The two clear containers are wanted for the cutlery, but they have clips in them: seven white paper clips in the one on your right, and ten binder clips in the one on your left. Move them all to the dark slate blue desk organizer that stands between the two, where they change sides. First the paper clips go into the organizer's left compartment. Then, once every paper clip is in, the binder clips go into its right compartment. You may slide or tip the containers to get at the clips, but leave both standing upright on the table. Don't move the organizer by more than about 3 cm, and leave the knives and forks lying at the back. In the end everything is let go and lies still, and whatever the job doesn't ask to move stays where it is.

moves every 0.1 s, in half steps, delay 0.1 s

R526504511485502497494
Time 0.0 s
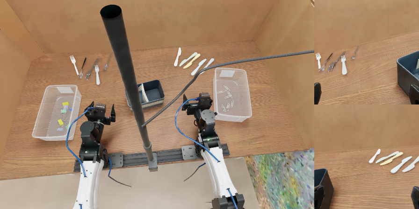C563 R539700365483509598598513516093 L427701352505513599598519493093

R553508520469504491494
R566500527459502490492
R555476528464492491495
R550472531466488491492
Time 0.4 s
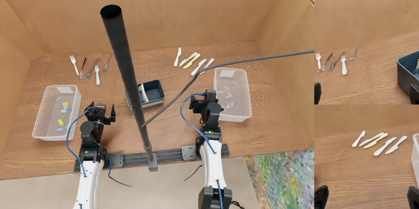C563 R550706367493533594599512503084 L427701352505513599598519493093

R550474533466488491494
R557472536467490488492
R563472540469492487494
R571472542468496485492
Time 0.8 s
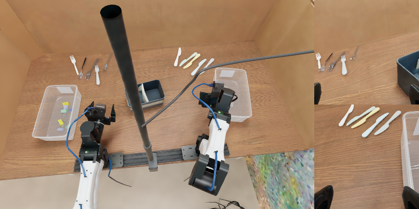C563 R561708371493559581599512500073 L427701352505513599598519493093

R576476542468498485494
R583476543467500483492
R589480542464504483494
R593484542462506483492
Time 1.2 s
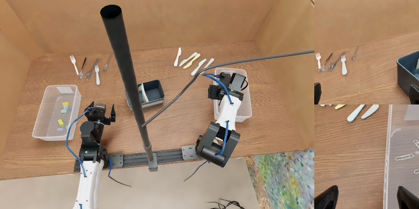C563 R571709375493578562599511498062 L427701352505513599598519493093

R597486540462506483495
R574484530477506485500
R568486528479506486494
R564486523478506489494
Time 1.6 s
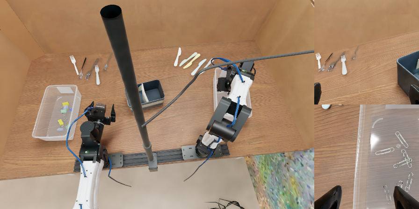C563 R582710379496590543600507494055 L427701352505513599598519493093

R567488529479506490500
R553490520486506491500
R545488517489504492495
R542488517489504492495
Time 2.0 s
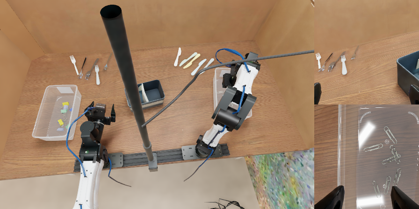C563 R588710382498595531599505491050 L427701352505513599598519493093

R541490519489504492500
R540492516490504494500
R537492515492504493500
R537490515493504495500
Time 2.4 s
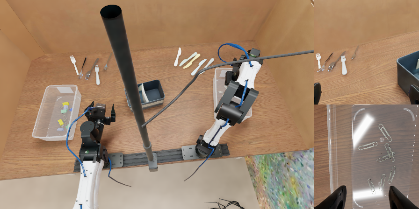C563 R591710383499597523599504490046 L427701352505513599598519493093

R534490514493504495500
R533492512495504494500
R528492510497504495500
R522492509499502494500
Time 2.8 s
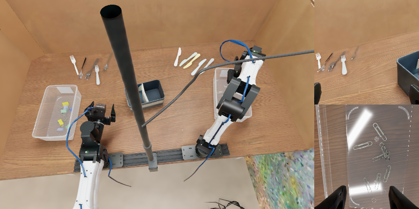C563 R594710384499598519599503489046 L427701352505513599598519493093

R520490508502502495500
R517490507
R515490508
R515490508
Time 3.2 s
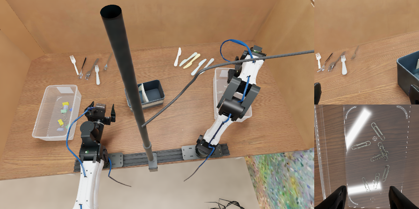C563 R595710384500598518599502488046 L427701352505513599598519493093

R512494505
R508498503
R505500502
hold
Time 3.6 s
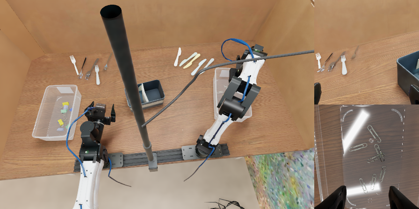C563 R596709385502598519599501488046 L427701352505513599598519493093

hold
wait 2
R507526487492510502500
R514552475486520503500
R519576463479528504500
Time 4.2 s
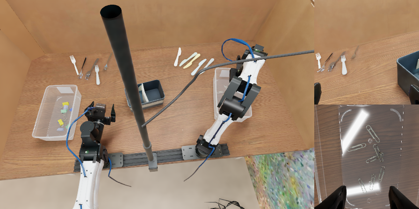C563 R598710385502598518599500486046 L427701352505513599598519493093

R517588455476532506500
R507570461479524507500
R505564466481524507504
R503558471485522506500
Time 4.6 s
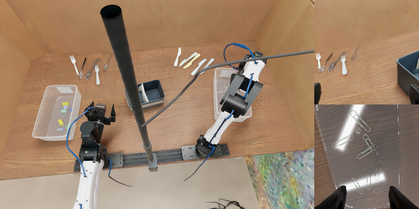C563 R601720381502600508597500475047 L427701352505513599598519493093

R502562470483522506500
R496554471485518506500
R495546478490514503500
R493542481493510504500
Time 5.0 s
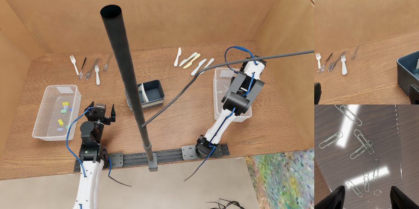C563 R602726378501600503594500467049 L427701352505513599598519493093

R493540481493506504500
R492540480493506504500
R490538480493504504500
R490536480493504504500
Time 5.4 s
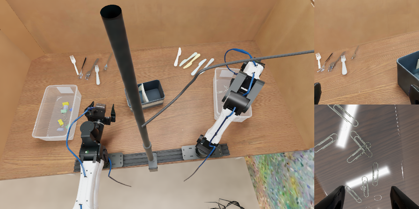C563 R603730378501600502594500465049 L427701352505513599598519493093

R490538480493504504500
R490534480495504503500
R490528480493504504500
R488522481493504504500
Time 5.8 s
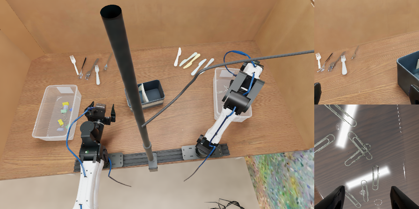C563 R603733378501600502594500465049 L427701352505513599598519493093

R489520483495504503500
R489518483495504503500
R489518483496504505500
R491512487495504503500
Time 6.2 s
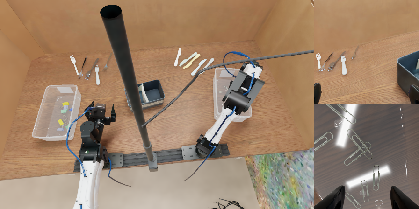C563 R602734377501600501593500464049 L427701352505513599598519493093

R496506493
R498504496
R498504496
R498502496
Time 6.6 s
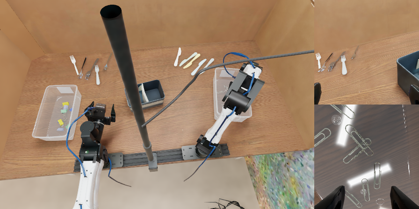C563 R602735376500600500593500463049 L427701352505513599598519493093

hold
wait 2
R499518498500496500500
R499532498
R499538498501494502500
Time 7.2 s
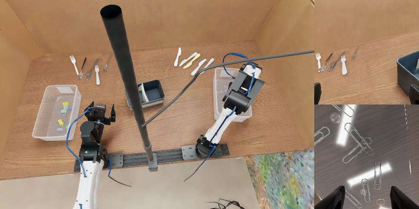C563 R602736376500600499593500463049 L427701352505513599598519493093

R499534498501494502500
R500524500502494499500
R500520500502494499500
R501516502502494499500
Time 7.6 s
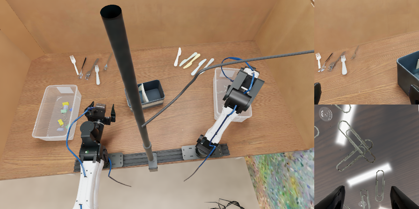C563 R601742375500600499593500464049 L427701352505513599598519493093

R501516502500494500500
R501516502
R502516504
R502510504
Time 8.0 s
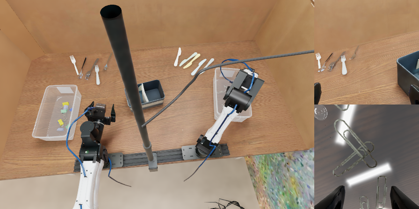C563 R601745375499600499593500464050 L427701352505513599598519493093

R502506504
R502506504
R502506504
R501506502
R502506504
R501506502
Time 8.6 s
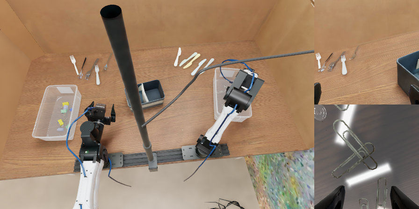C563 R601745375499600499594500465050 L427701352505513599598519493093

R501506502
R501506502502498499495
R499506503502498499495
R501504502502498499492
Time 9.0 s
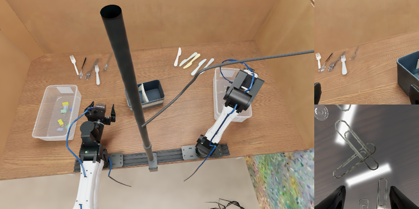C563 R601745375499600499594501466047 L427701352505513599598519493093

R502506499500498500492
R501506497500498500492
R501506497500500500492
R500506496498500501492
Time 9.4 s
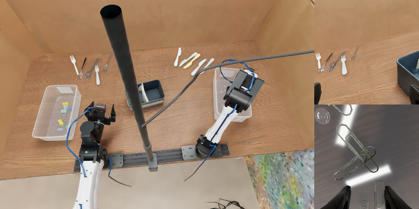C563 R602745376499600501594501466036 L427701352505513599598519493093

R500506496498500501492
R499506494498500501492
R499506494498500501492
R499506494498500501492
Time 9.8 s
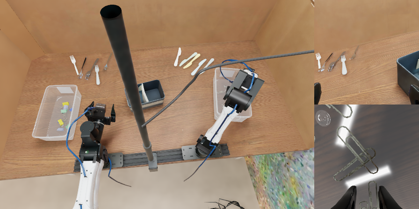C563 R602745376500600501594501466024 L427701352505513599598519493093

R499506494496500502492
R499506494496500500492
R499504494496500502493
R497506495496500502494
